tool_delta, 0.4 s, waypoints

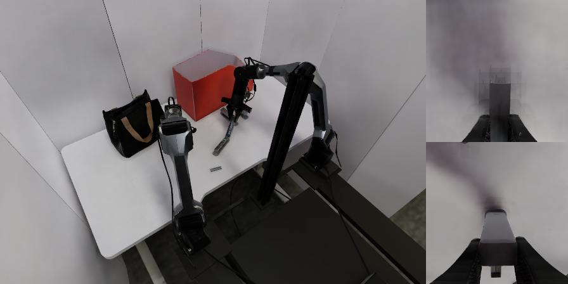R 94 889 864, -15 95 -27, 84 -2 -55, 23. L -163 956 768, -3 100 6, 94 1 34, 11. Camera 992, 0 78 63, 100 0 0

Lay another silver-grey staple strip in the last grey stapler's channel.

R500500500500500500494 L502500489500500500497
